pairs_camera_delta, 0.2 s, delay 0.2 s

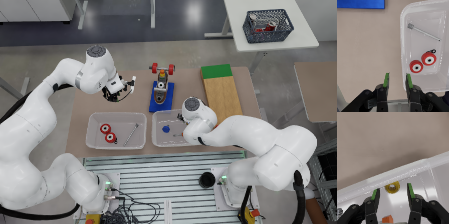R 126 63 1244, 6 28 96, 96 23 -13, 52. L -266 -76 1060, -1 43 90, -11 90 -43, 32. Camera 1179, 1 -43 -90

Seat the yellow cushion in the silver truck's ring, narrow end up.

R: position x=-1 y=+2 z=+8 rotation rx=+0.1 ry=+0.2 rz=-0.1 grip=-1 | L: position x=+0 y=+0 z=+0 rotation rx=+0.0 ry=+0.0 rz=-0.1 grip=+1
